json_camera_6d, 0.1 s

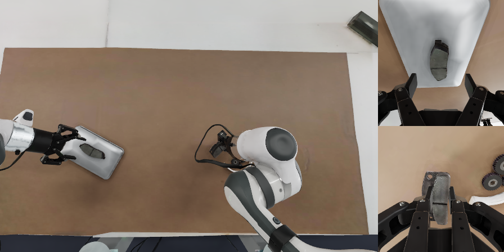R 142 82 702, -16 12 98, 66 75 1, 25. L -425 87 679, 43 29 85, 44 -89 8, 76. Camera 764, 2 -13 -99
{"right": {"position": [0.142, 0.082, 0.702], "rotation": [0.736, -0.647, 0.199, 0.659, 0.752, 0.009], "gripper": 0.025}, "left": {"position": [-0.425, 0.087, 0.679], "rotation": [-0.785, -0.345, 0.515, 0.443, -0.893, 0.077], "gripper": 0.076}}

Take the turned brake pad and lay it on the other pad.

{"right": {"position": [0.116, 0.077, 0.661], "rotation": [0.685, -0.629, 0.368, 0.625, 0.767, 0.147], "gripper": 0.000}, "left": {"position": [-0.392, 0.078, 0.646], "rotation": [-0.688, -0.357, 0.632, 0.415, -0.908, -0.061], "gripper": 0.076}}
